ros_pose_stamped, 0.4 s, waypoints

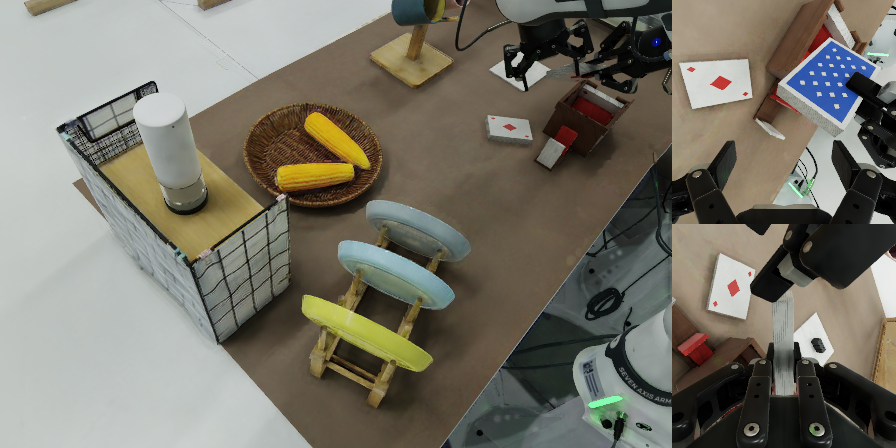R 391 16 184, 65 -11 -75, 62 -50 60, 18. L 427 98 175, -44 -28 -85, -68 -51 53, 88. Camera 246 960 732, 35 -45 -82, -72 -69 7
right_pose: {position: {x: 0.3908, y: 0.0163, z: 0.1838}, orientation: {x: 0.822, y: 0.449, z: 0.276, w: 0.215}}
right_gripper: {position: 0.0179}
left_pose: {position: {x: 0.4274, y: 0.0983, z: 0.1745}, orientation: {x: 0.858, y: -0.435, z: -0.139, w: 0.236}}
left_gripper: {position: 0.0880}

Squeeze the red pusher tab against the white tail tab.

right_pose: {position: {x: 0.3689, y: -0.0188, z: 0.1935}, orientation: {x: 0.912, y: 0.305, z: 0.230, w: 0.149}}
right_gripper: {position: 0.0001}
left_pose: {position: {x: 0.3968, y: 0.0934, z: 0.1568}, orientation: {x: 0.932, y: -0.283, z: -0.168, w: 0.149}}
